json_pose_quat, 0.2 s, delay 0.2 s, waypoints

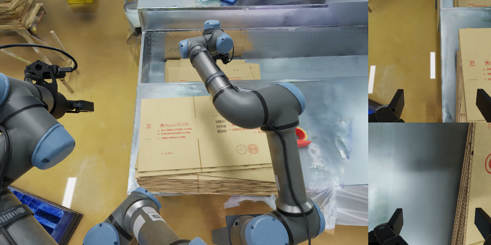R 737 -159 189, -33 0 -94, -94 -4 33, 88. L 373 326 518, 47 1 -88, 1 -100 0, 87. Camera 10 2 1047, 49 -2 -87, -4 -100 0
{"right": {"position": [0.737, -0.159, 0.189], "rotation": [0.117, 0.711, -0.683, -0.121], "gripper": 0.088}, "left": {"position": [0.373, 0.326, 0.518], "rotation": [0.003, -0.970, -0.003, -0.243], "gripper": 0.087}}

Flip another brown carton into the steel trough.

{"right": {"position": [0.705, -0.155, 0.208], "rotation": [0.148, 0.705, -0.679, -0.142]}}
